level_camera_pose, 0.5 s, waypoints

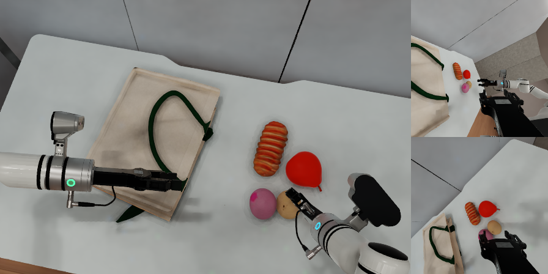R 201 811 138, -7 91 41, 64 36 -68, 63. L -60 676 160, 97 23 -2, 20 -89 -42, 63. Camera 932, 0 94 34, 100 0 0
R550703284493591541564536432063 L485669290597523498520411458063

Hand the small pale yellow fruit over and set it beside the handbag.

R549706284491593536562534429063 L487669287597521488515408463063
